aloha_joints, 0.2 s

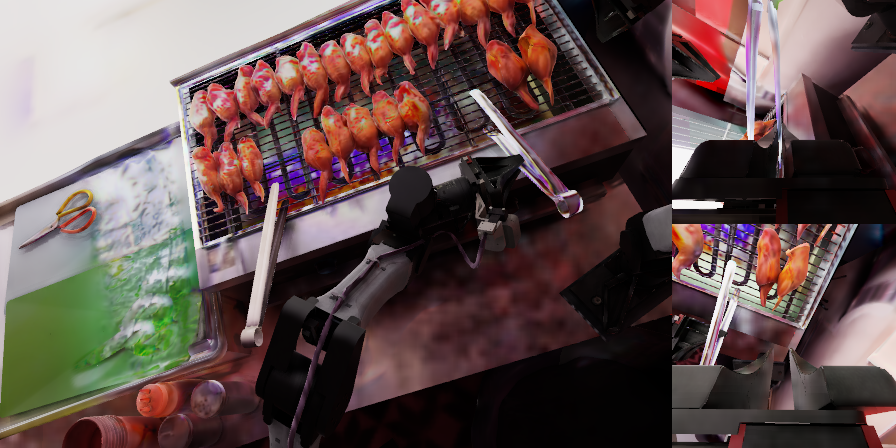R joints -26 82 97 -83 -13 -26, 251 -432 379, 43 3 -90, 4 -100 -1, 22. L joints -61 139 92 48 50 58, 216 -276 250, -35 -94 1, -49 17 -86, 4. Camera 12 -3 890, 44 1 -90, -54 -80 -27
[-1.060, 2.433, 1.610, 0.840, 0.869, 1.011, 0.05, -0.455, 1.427, 1.700, -1.442, -0.220, -0.451, 0.25]

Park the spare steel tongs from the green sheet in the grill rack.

[-1.065, 2.430, 1.624, 0.829, 0.890, 0.979, 0.00, -0.455, 1.427, 1.700, -1.442, -0.220, -0.451, 0.25]
